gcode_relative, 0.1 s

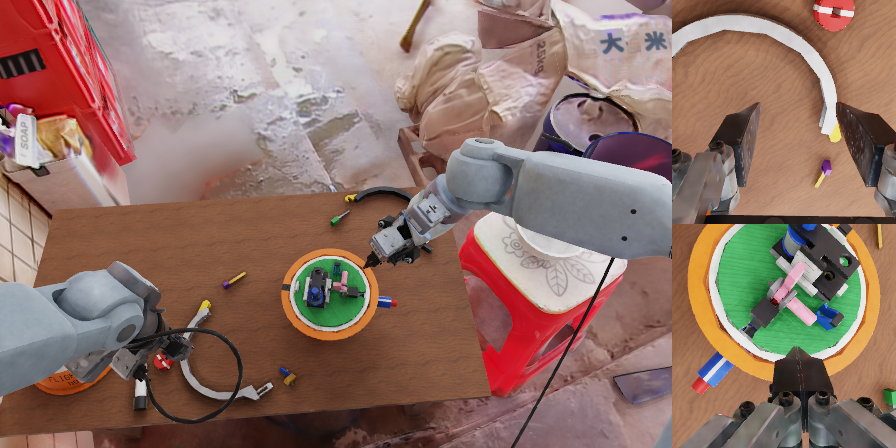R 455 -53 598, -6 52 -85, 81 52 25, 0. L 349 299 552, 13 -4 -99, 66 75 6, 49. Camera 103 31 1381, 50 -4 -87, -8 -100 0

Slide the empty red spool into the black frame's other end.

T1 G91 G1 X-0.9 Y-4.5 Z-0.1 A1.5 B0.5 C-2.7 S0.0
T2 G91 G1 X-4.2 Y16.6 Z-4.5 A0.4 B1.6 C-2.3 S49.7
